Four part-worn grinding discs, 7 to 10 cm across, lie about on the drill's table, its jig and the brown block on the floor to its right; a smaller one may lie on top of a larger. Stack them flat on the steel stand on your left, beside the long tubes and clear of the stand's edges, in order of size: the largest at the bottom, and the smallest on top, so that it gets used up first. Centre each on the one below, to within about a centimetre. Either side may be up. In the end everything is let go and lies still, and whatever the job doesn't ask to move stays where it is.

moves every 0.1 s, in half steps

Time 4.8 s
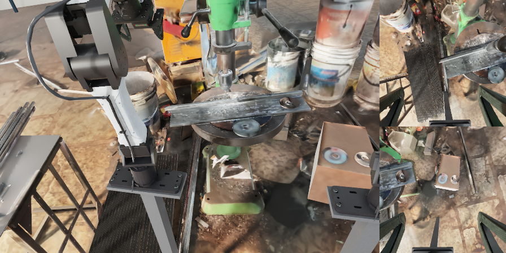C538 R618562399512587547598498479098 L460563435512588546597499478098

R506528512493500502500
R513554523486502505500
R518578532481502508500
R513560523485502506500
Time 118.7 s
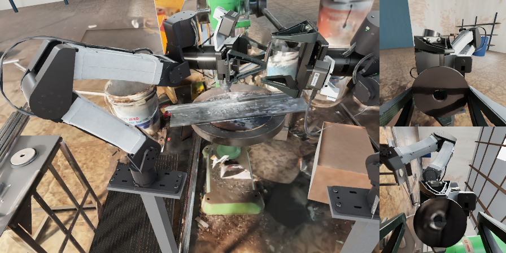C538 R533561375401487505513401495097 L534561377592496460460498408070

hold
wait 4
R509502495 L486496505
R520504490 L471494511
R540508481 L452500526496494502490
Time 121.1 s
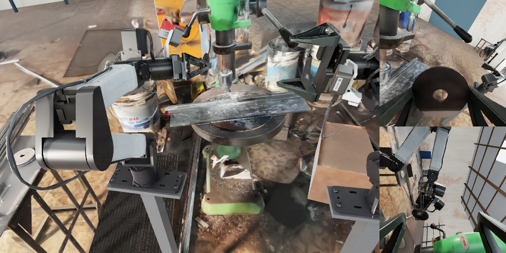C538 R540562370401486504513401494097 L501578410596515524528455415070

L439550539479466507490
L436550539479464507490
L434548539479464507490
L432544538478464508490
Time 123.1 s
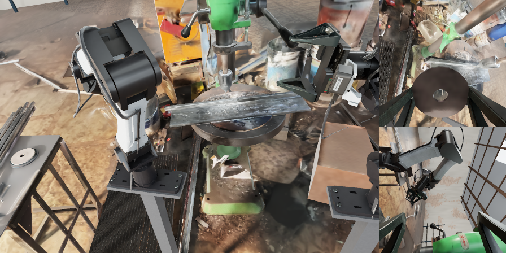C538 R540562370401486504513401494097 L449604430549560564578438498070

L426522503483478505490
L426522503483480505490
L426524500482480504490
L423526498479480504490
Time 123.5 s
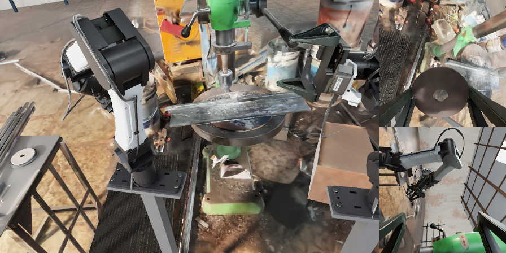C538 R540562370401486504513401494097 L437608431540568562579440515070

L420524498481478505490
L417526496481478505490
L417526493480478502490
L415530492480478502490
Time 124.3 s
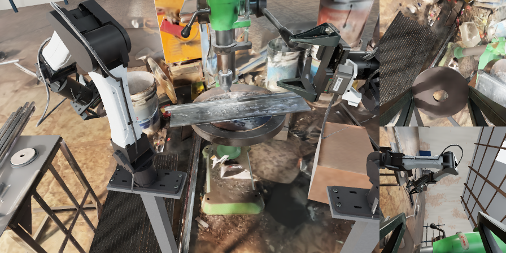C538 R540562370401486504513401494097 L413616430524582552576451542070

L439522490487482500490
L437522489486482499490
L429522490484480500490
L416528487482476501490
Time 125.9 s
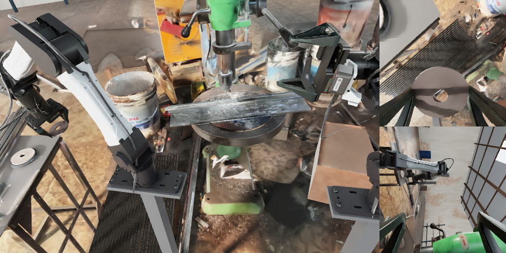C538 R540562370401486504513401494097 L367630424499596529561478577070

L443530476486478502490
L443530473486476502490
L433530473485476503490
L424534471483474505490
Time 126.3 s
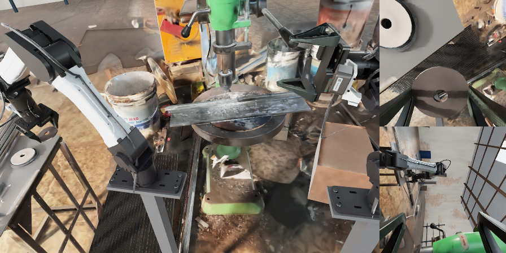C538 R540562370401486504513401494097 L356633422492597521554486583070

L441532472488476503490
L451530472488478503490
L456526475490480503490
L457524477490480503490
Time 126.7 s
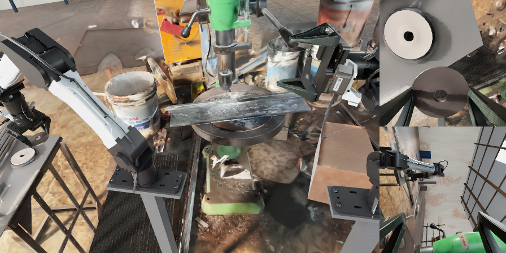C538 R540562370401486504513401494097 L348636421487598515549493587070

L466524476492482501490
L471524475493484499490
L476522479494486498490
L479520481494486498490
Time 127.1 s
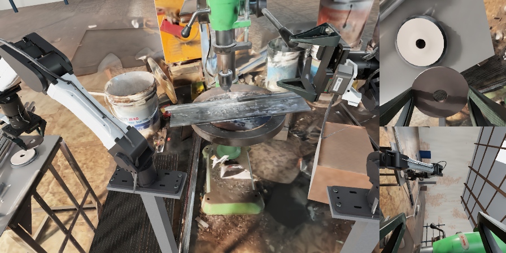C538 R540562370401486504513401494097 L343638419485598511545496589070

L481520482496486499490
L484520482496488499490
L482520481496488499490
L485518483497488498490
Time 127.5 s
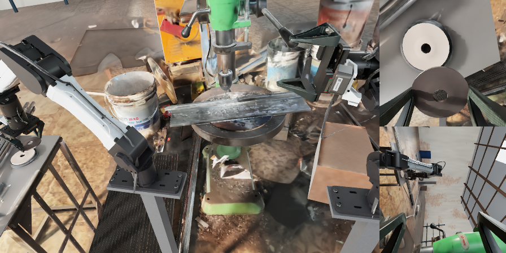C538 R540562370401486504513401494097 L341639418483598509543499590070

L491516483498490496490
L497516485498490496490
L498514486500492497490
L500514487500492497490
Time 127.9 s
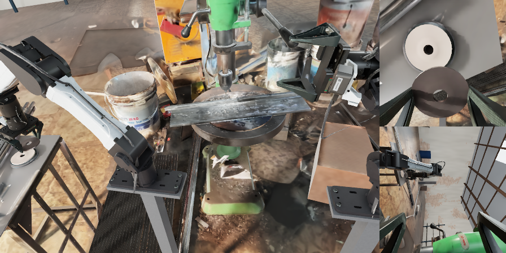C538 R540562370401486504513401494097 L340639418483598508542499591070

L500516487498492496490
L501516488498494496490
L501512493
L500504497
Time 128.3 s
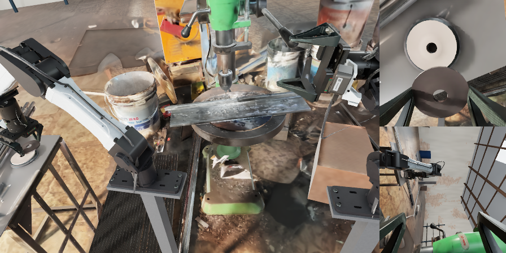C538 R540562370401486504513401494097 L340641417485599507539499592070

hold
hold
hold
L471506505
L448514508
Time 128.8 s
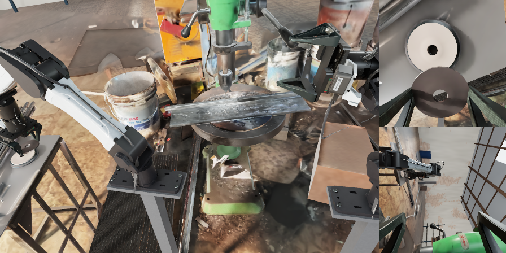C538 R540562370401486504513401494097 L337641417485599507539499592070

L441520507
L453524504
L462520506
L468516508
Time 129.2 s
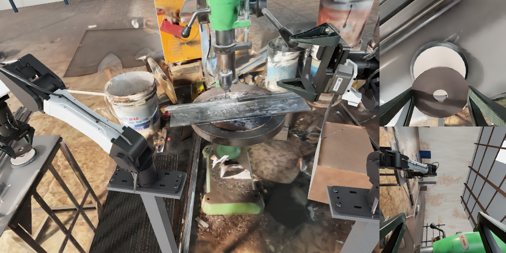C538 R540562370401486504513401494097 L329645418485599507537499593070

L477514507
L481512505
L488508503
L493510502
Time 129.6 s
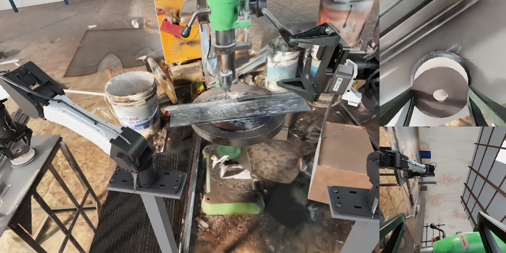C538 R540562370401486504513401494097 L326647418485599507537499593070

L499514502
L500518503
L500522503
L504522501
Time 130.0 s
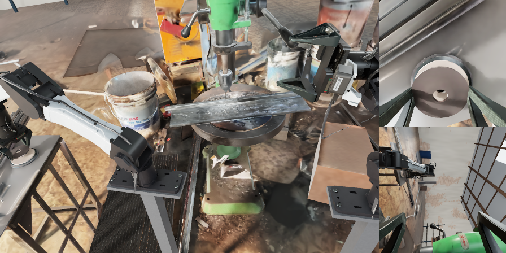C538 R540562370401486504513401494097 L325648419484598507537499593070

L506520499
L506516499
L507516498
L506516499
L506516499
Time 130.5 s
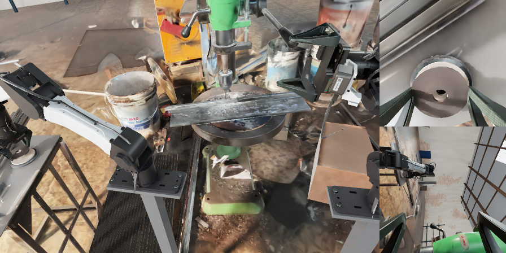C538 R540562370401486504513401494097 L325648419483598507537500593070

L508516499
L510514497
L507510498
L503504500
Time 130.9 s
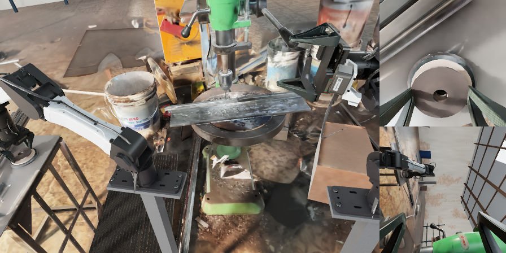C538 R540562370401486504513401494097 L326650418485599507539500592070

hold
hold
L500498500502498501522
L500498500502498501522
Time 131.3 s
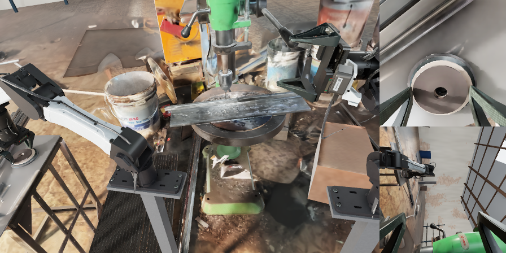C538 R540562370401486504513401494097 L326651418485599507539500592083

L503498500501498498515
L500492500
L499490502
L498490503
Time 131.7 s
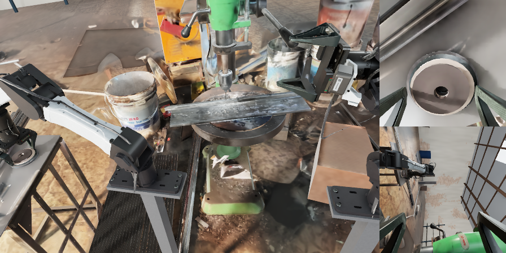C538 R540562370401486504513401494097 L326651418485599506539500592091

L496490505
L496490505
L493478505
L495468503
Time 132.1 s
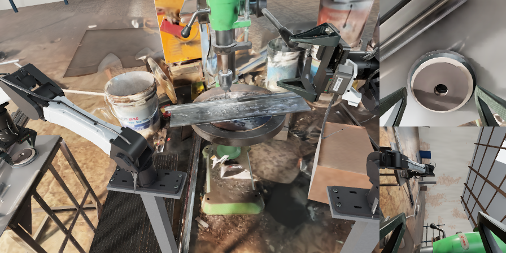C538 R540562370401486504513401494097 L327650418486599506539500592091

L495450503
L498438503
L503420500502500507500
L511408496502500507500
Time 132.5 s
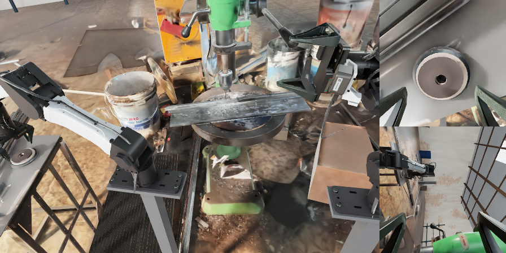C538 R540562370401486504513401494097 L328644418488599506539500592091

L529390489502500507500
L537378486502500507500
L529408489502500507500
L518446494
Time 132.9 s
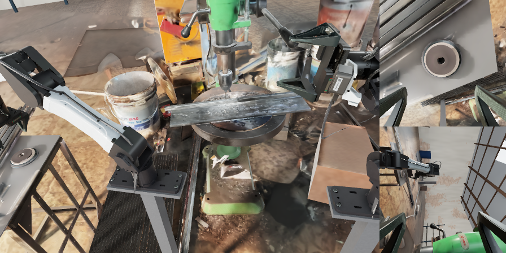C538 R540562370401486504513401494097 L331629416484599507539500592091

L512482494
L510496497
L506490499
L506490499
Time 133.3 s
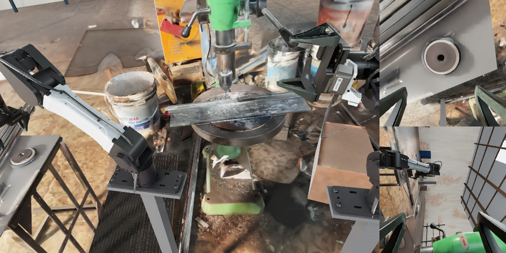C538 R540562370401486504513401494097 L332629416486599507539500592091

L503488500
L500484500
L499484502
L499488502
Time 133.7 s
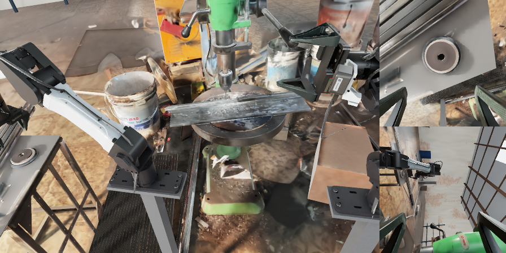C538 R540562370401486504513401494097 L333628416484599507539500592091

hold
hold
L500504500
L500504500
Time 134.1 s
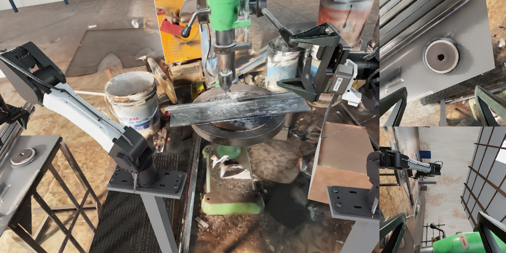C538 R540562370401486504513401494097 L332627416484598507539500592091

L500504500
L500504500
hold
hold
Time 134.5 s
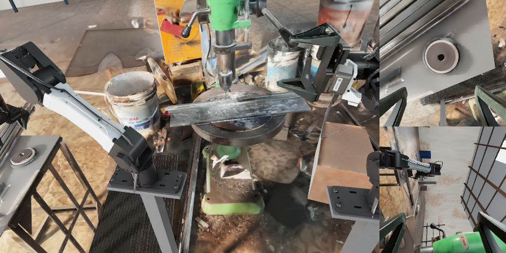C538 R540562370401486504513401494097 L332627416484598507539500592091

hold
hold
hold
hold
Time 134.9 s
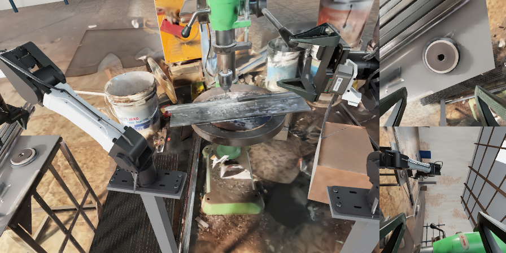C538 R540562370401486504513401494097 L332627416484598507539500592091

hold
hold
hold
hold
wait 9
done
